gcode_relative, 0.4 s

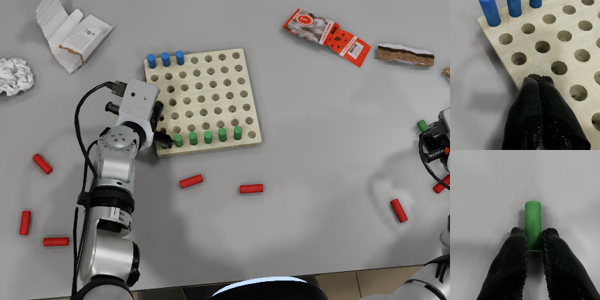R 328 -362 18, 70 20 -69, 28 -96 1, 12. L 437 103 23, 71 -36 -60, -46 -89 -1, 0. Camera 7 31 963, 34 -4 -94, -11 -99 0

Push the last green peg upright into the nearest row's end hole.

T1 G91 G1 X0.2 Y1.9 Z23.4 A0.5 B-0.3 C-0.1 S0.0
T2 G91 G1 X0.0 Y0.2 Z-0.8
